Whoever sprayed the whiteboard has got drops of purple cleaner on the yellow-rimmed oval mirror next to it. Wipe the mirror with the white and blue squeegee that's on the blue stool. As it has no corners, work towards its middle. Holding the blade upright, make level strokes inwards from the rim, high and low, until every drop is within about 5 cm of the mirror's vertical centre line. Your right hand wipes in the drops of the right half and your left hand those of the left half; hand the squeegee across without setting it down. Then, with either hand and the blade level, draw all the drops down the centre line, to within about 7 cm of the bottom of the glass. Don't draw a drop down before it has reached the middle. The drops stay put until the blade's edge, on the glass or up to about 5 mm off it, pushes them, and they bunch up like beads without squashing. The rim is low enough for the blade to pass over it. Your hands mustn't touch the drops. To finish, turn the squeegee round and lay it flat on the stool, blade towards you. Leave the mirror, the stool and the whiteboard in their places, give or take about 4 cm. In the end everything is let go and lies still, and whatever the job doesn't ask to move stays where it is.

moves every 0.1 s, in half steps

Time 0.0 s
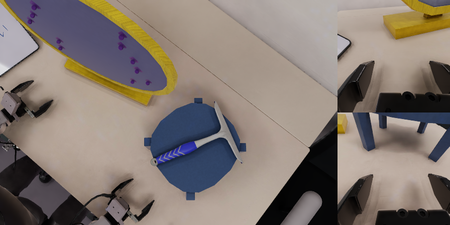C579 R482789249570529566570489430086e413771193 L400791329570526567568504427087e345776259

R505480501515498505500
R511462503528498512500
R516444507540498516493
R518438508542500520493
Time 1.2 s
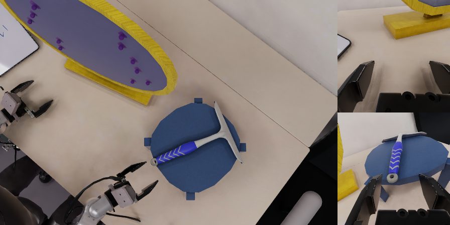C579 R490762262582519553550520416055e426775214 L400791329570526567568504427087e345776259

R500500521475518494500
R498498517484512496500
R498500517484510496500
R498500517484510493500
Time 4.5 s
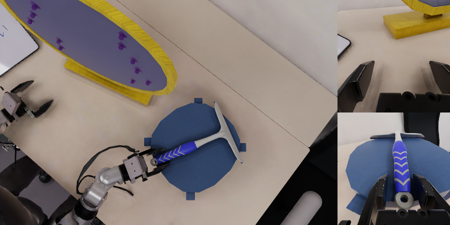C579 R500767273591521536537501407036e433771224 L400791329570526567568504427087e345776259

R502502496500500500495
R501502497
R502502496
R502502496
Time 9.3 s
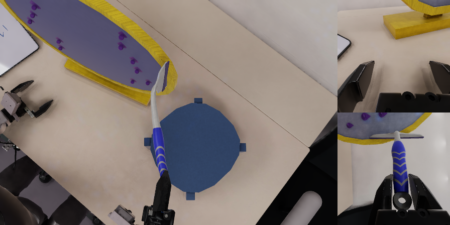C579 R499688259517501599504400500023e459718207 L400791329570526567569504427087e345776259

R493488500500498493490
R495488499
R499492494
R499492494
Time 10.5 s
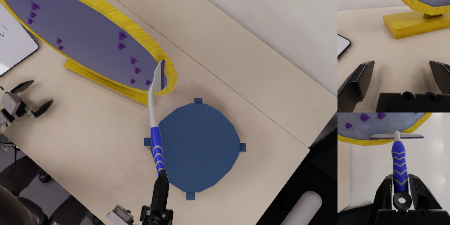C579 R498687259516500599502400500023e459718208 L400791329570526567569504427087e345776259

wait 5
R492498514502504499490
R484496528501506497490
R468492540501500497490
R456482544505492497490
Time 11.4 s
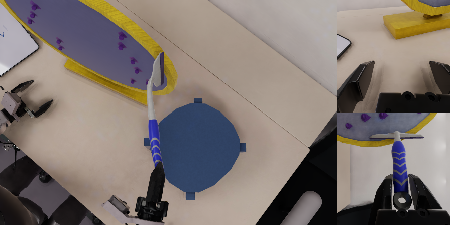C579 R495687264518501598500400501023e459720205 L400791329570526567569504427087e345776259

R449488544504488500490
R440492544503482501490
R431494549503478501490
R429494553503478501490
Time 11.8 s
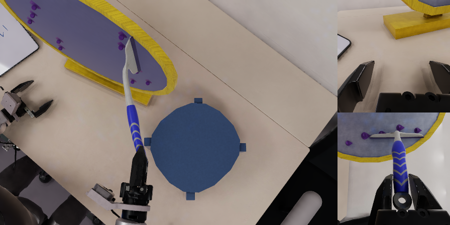C579 R485687272509501600500400501023e460722206 L400791329570526567569504427087e345776259

R431496552503478501490
R434496550501480502490
R443498545501482502490
R450498541501484502490
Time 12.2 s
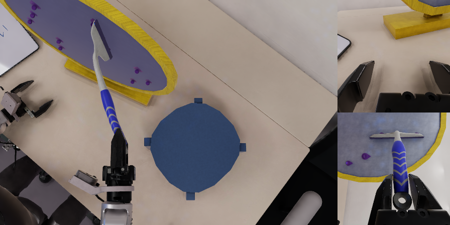C579 R474687281498501600500400501023e460723209 L400791329570526567569504427087e345776259

R465498527501488502490
R474498515501492502490
R491504477503498501490
R500512444503500501490
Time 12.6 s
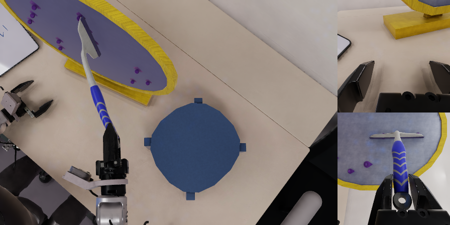C579 R471689281495503600501400503023e460724209 L400791329570526567569504427087e345776259

R503508426
R507508436508502498490
R518522448510504497490
R529534455510508497490
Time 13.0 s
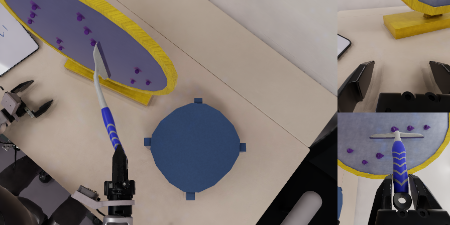C579 R475697272498504600503400504023e458729199 L400791329570526567569504427087e345776259

R533534458510508494490 L512476500506506506500
R539540459508510493490 L523452500509512511500
R542546461506512494490 L533432501514516515500
R546550464504514495490 L535430500515516517500
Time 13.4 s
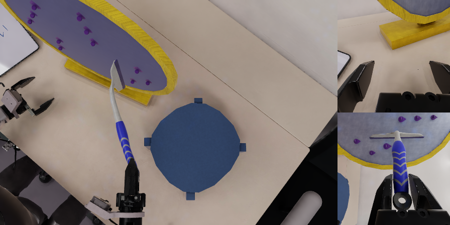C579 R482707266503501600502400501023e456737196 L404783329573526564563512423087e344775263

R545556467504514495490 L532434500515514517500
R545558469504514495490 L531436498515514517500
R547562473502514496490 L529438497515514517494
R546564476501514497490 L529438497516514519494
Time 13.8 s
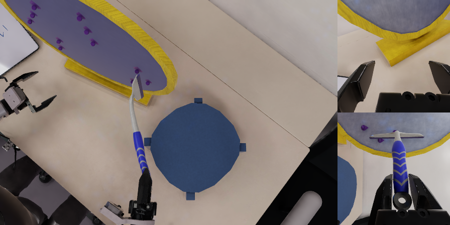C579 R489718261510500599501400499023e454744195 L410771329576527559554525419084e345773273

R545568478501514497490 L527440498516514519500
R540570497499512498490 L529436497517516520500
R533568518499512498490 L530434496517516520500
R523552524499510498490 L523450496512512516500
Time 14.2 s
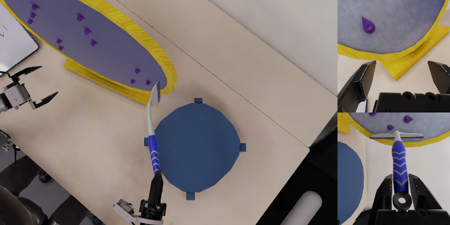C579 R495730262518499598501400499023e452749197 L416759328579529554542540418082e348767285

R498532529497502499490 L522452494515512517495
R480510533499496498490 L525442495518514519495
R477500527499494498490 L518452499515510514500
R465498532502488499490 L517456497515510517500
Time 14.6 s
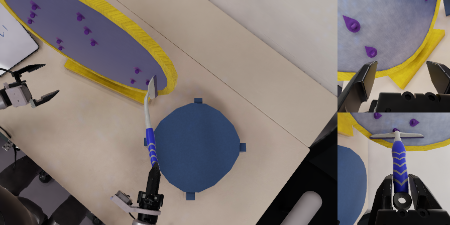C579 R493732266516500599501400500023e452752199 L420750326581531550530551419077e352759294

R455498538500484500490 L520448495517512518500
R440498549500478500490 L525430492525516523495
R436496553500476500490 L524440490523514524495
R434496554503474501490 L522446490523512524494
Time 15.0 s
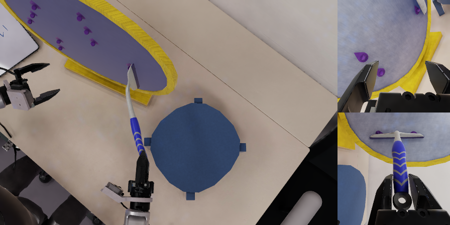C579 R484732275505500600500400500023e452753202 L426738323583533545513566426073e356747301

R436498553501476502490 L519448489523512524500
R442498548501478502490 L516450488525512523500
R448498542500480500490 L514452487525512523500
R461498528500486500490 L514456485526512522495
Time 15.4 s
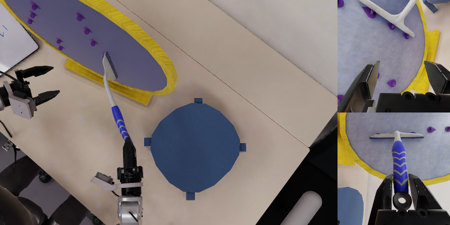C579 R475732282493500600500400500023e453754206 L429730318583538541495578438069e358734305

R471498517500490500490 L512456484526510522495
R471498482501492502490 L511458482528508521494
R466496453501490502490 L508460482528508521500
R448482475503484505490 L503468482526506517500
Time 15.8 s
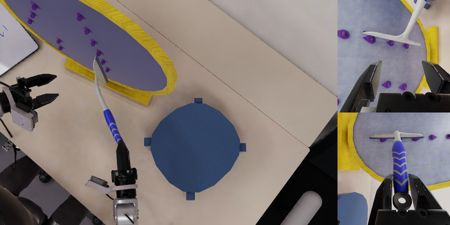C579 R470734280488502599502400502023e451755204 L432724313581543541478586453063e361723305

R435466512507480505490 L500472484525504515500
R437472535506482506490 L499474487520502511500
R437480539501486509490 L498474485520502511495
R439478538500490512490 L498476485519502510495
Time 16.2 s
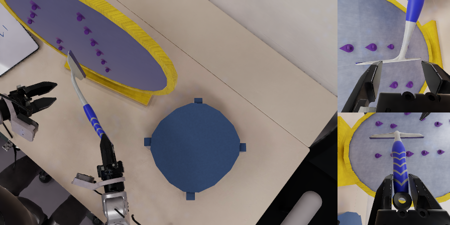C579 R459729285479499598504400500023e452755206 L432722308578546542467588466060e362717304

R442476536501490513490 L500476484519502510500
R462488522501494509490 L500480493514500504500
R471488517500496507490 L499480494511500503500
R472488516500498507490 L499480494510498501500
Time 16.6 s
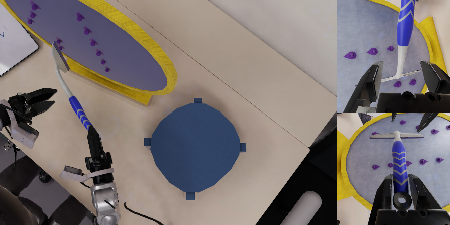C579 R452726289476498597509400500023e452756209 L432721305576548544459588474059e363713302

R471486517500500507490 L499476491512498500500
R476490514501500506490 L500480496508498498500
R481492511 L499480498506498499500
R485492511499500503490 L502478499505498497500
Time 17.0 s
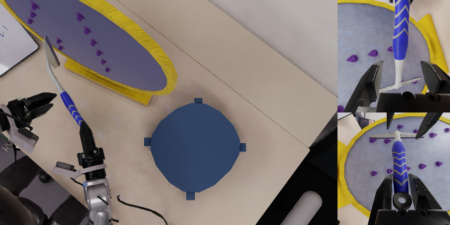C579 R448724291475496597513401500023e452757212 L431721303575549545456587479059e364711302

R487490510 L502476499507498496500
R487492510499500503490 L502480499507498496500
R486494508 L501478497507498496500
R490496506 L502478499504498495500
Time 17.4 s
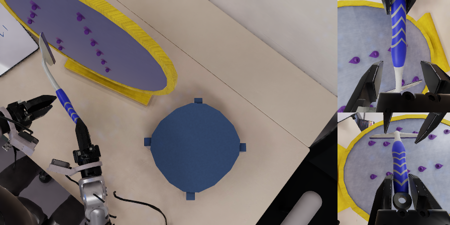C579 R445723292475497597514401500023e452756213 L431721302574549546454587482059e364709301

R496496505 L502478503503498494500
R499498503 L503480505500498493500
L503478505502498492500
L501478506499496491500
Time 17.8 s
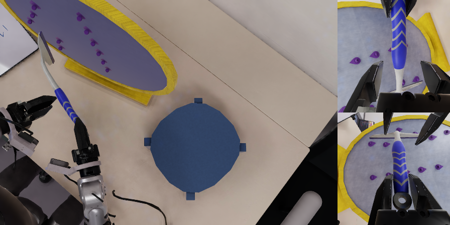C579 R445723293475497597514401500023e453756214 L431720302574549546454587483059e364709301

L501480506500496493500
L502486503500498496500
L501494502
hold
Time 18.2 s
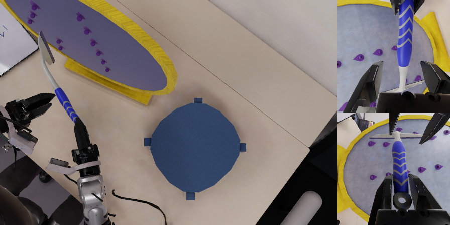C579 R445723293475497597514401500023e452756214 L431718303575547548456588482059e364709301

hold
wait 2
L513514506499500498495
L524526514497498499495
L523524516
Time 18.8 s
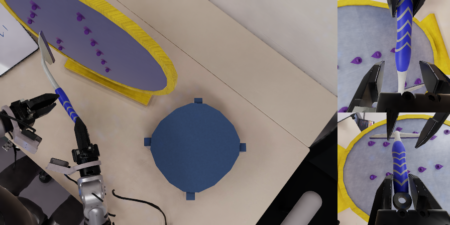C579 R445723293475497597514401500023e452756214 L434721303575547547456588481055e366710301

L522518517500498500493
L519512517500498500493
L521514513
L516510512
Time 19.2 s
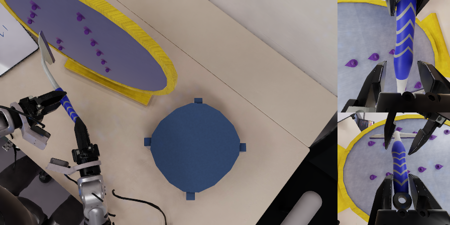C579 R445723293475497597514401500023e452756214 L437723306574547547457588480048e368712302

L513510511
L511506507
L510506506
L511506507
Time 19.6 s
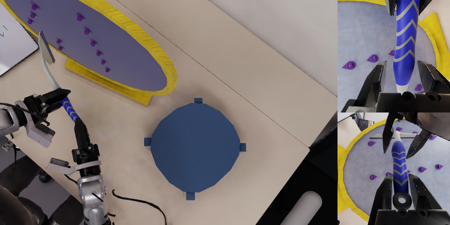C579 R445723293475497597514401500023e452756214 L439724307574547547457588480048e369713302

L511508507
L509506504502500499460
L504502502502500499460
L500500500502500499466
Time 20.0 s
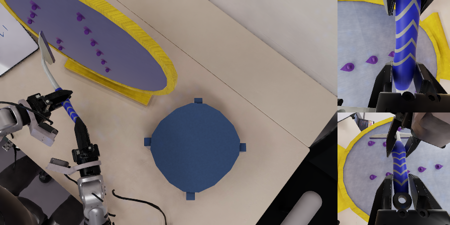C579 R445723293475497597514401500023e452756214 L440725308574547548457588480029e370714302

L500500500500502500473
L500500500500500500473
L500500500500500500473
hold
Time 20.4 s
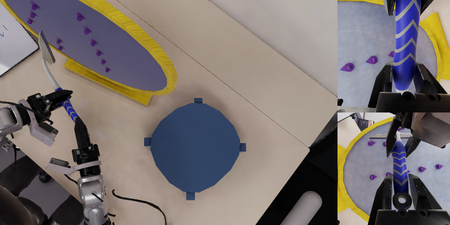C579 R445723293475497597514401500023e452756214 L440725308574547547457588480029e370714302

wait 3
R498500501501500502523
R498500501501500502523
R498500501501500502519
hold
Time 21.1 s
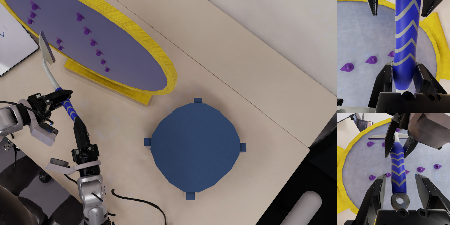C579 R445722293475496597515401499044e452757214 L440726308574547548456588480029e370714302

hold
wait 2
R508504470
R517504442
R514500441
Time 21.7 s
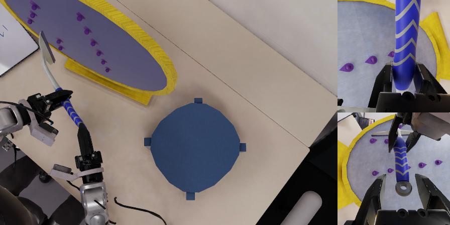C579 R448724288477497597515401500044e451757209 L440726308574547547456588480029e369714303

R519488441508490498500 L480506514503500498490
R528488437512486497500 L459514529506498499490
R530492448511488498500 L461514528506496499490
R537486448516484500500 L463514524507498496490
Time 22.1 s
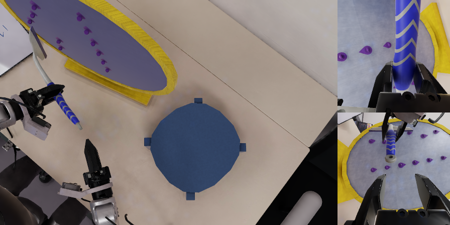C579 R452723279471492595514401496044e450757204 L434728312573546550457588481029e362717303

R546486448521478500500 L461516528506500494490
R545488453519480501500 L460514530503498494490
R525490472513488499500 L467510524504500491490
R506494487506496499500 L471512522501500490490
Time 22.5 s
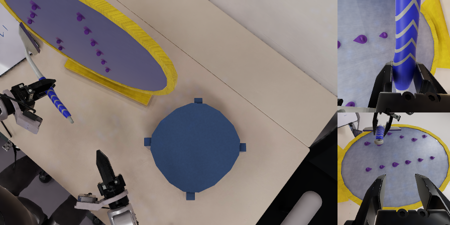C579 R458722273463484591515402488044e451756205 L427731318574543552461590481029e354720303

R500496493 L466514529501498490490
R500496496 L482504513502502492490
R500496496 L485502511500502493490
R500496496 L487504510499502494490
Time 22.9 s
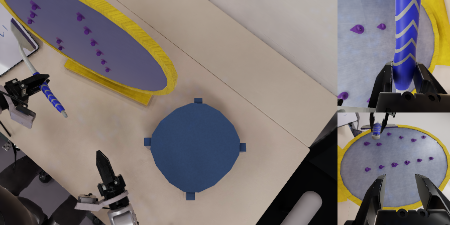C579 R458722273463483591514402488044e451756205 L423733321575540553465592481029e347723302

R500496496 L482510517499498494490
L489506513499500494490
L489506513499498494490
L488506512499498494490
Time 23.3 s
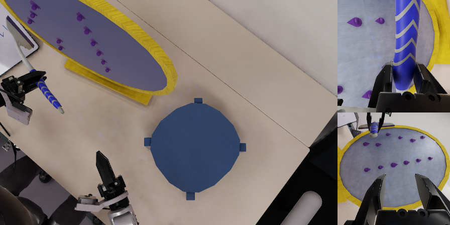C579 R458721272463483591514402487044e451756204 L421734323576537553468593481029e343723300

L486506513497498495490
L486506513497498495490
L492504509
L497504506
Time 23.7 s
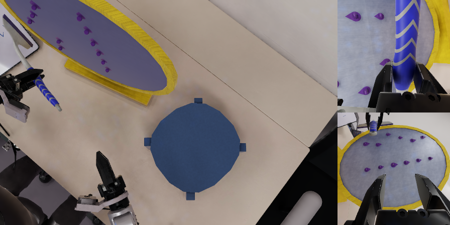C579 R458721272463483591514402487044e451756204 L419735325577536553470593479029e340723298

L498502504
L498504504
L498504504
L498504504
L498502504
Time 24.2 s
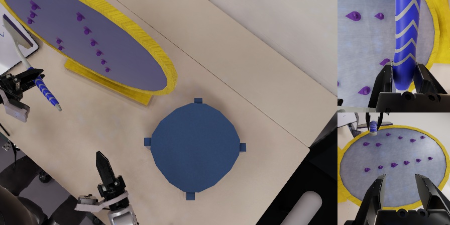C579 R458721272463483591514402487044e451756204 L419735325577536553471593479029e341724299

hold
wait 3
L515500510
L531498521502502499490
L545498513503504501490
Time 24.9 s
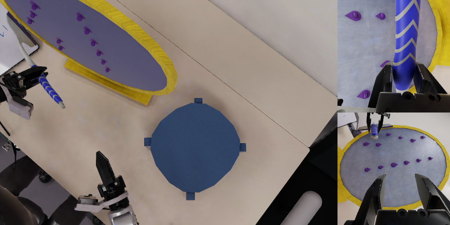C579 R458721272462483591514402487044e451756204 L422735327577536552471593479029e343725300

L547500501503506501490
L553500472501514502490
L556500458501520502490
L548498458503518501490
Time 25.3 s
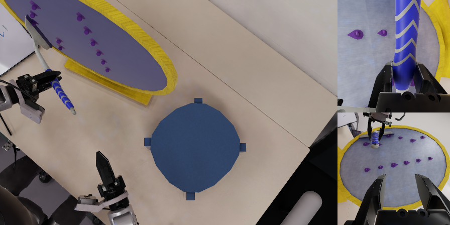C579 R458721272462483591514402487044e451756204 L431735322582536545469593481029e351727303

L550498455503522501490
L556496449503524501490
L553496453503524501490
L553496453503524501490
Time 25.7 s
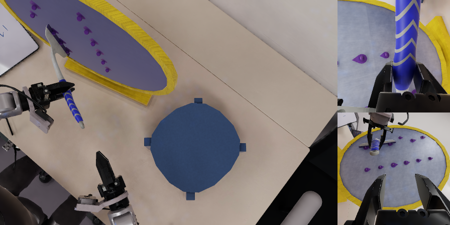C579 R458721272462483591514402487044e451756204 L440735315587536535467593485029e358728305

L557496451503526501490
L560496444503528501490
L553496453503524501490
L537496464504518500490
